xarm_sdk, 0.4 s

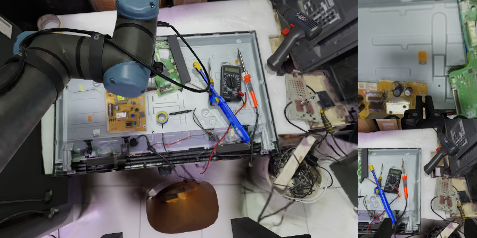R 378 -360 469, 50 0 -87, 1 -100 0, 87. L 599 84 94, 0 9 -100, -3 -100 -9, 7. Camera 316 25 708, 23 -7 -97, -10 -99 5
right.set_servo_cartesian([378.1, -360.5, 468.5, -179.9, -29.7, 0.4])
right.set_gripper_position(845)
left.set_servo_cartesian([598.6, 84.4, 94.5, -174.9, 0.4, -1.6])
left.set_gripper_position(66)

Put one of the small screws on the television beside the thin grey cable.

left.set_servo_cartesian([590.8, 105.1, 121.4, -175.4, 0.7, -1.6])
left.set_gripper_position(0)
